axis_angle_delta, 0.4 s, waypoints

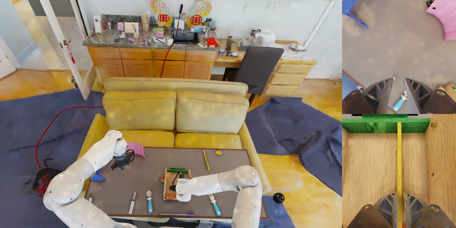R 363 -25 249, 33 -1 -94, -1 -100 0, 6. L 417 325 409, -1 0 -100, 73 -68 -1, 17. Camera -59 54 1451, 67 1 -74, 5 -100 3

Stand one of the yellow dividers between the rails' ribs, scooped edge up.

right position: 0.0 0.0 -0.1; gripper: 1.9
left position: 0.0 0.0 0.0; rotation: 0.22 0.62 -0.75 0.1; gripper: 1.6
